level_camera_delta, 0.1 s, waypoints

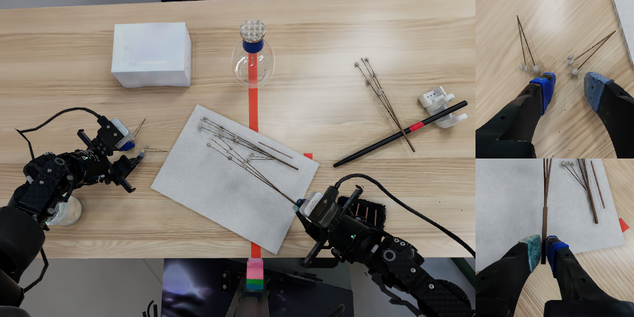R 79 636 40, -59 66 46, 62 1 79, 3. L -257 684 160, 42 81 40, 69 0 -72, 27. Camera 701, -5 98 20, 100 6 0

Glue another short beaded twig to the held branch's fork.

R500500500500501499497 L505503500499502500493
